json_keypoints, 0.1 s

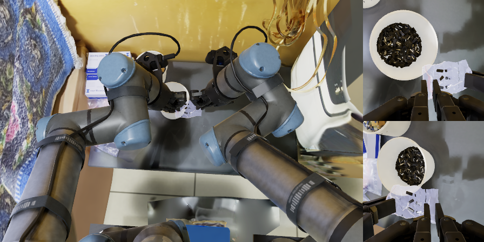R 419 16 136, 2 38 -93, 14 -92 -37, 8. L 409 88 135, 12 -36 -93, 8 -93 37, 8. Camera 74 31 1014, 32 4 -95, 6 -100 -2
{"right": {"points": [416.4, -29.5, 247.0, 417.1, 29.0, 141.3, 421.2, 2.9, 130.7]}, "left": {"points": [395.4, 130.8, 246.7, 410.4, 75.0, 140.6, 408.2, 101.3, 130.2]}}

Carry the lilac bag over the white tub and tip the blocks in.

{"right": {"points": [424.9, -17.8, 247.6, 429.5, 37.2, 140.6, 432.6, 18.5, 133.0]}, "left": {"points": [404.8, 141.7, 247.3, 422.3, 89.5, 140.1, 420.9, 108.5, 132.6]}}
